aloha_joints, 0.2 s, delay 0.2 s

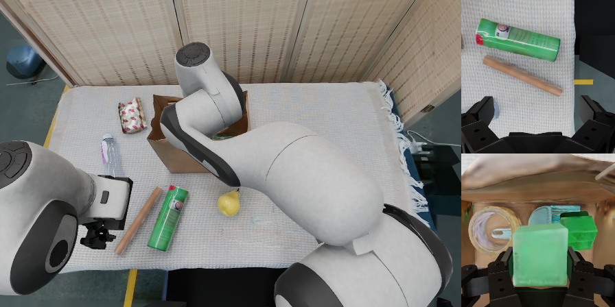R joints 11 32 20 -89 -15 123 -13, 639 74 202, 9 0 -100, 7 -100 0, 47. L joints 0 -42 0 -154 1 112 44, 325 253 308, 0 1 -100, -100 -1 0, 85. Camera 233 -19 903, 40 2 -91, 5 -100 0
[0.003, -0.728, 0.007, -2.681, 0.016, 1.948, 0.774, 1.00, 0.193, 0.559, 0.354, -1.551, -0.269, 2.155, -0.232, 0.56]

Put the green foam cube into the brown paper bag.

[0.003, -0.728, 0.007, -2.681, 0.016, 1.948, 0.774, 1.00, 0.205, 0.624, 0.332, -1.585, -0.302, 2.258, -0.208, 0.09]
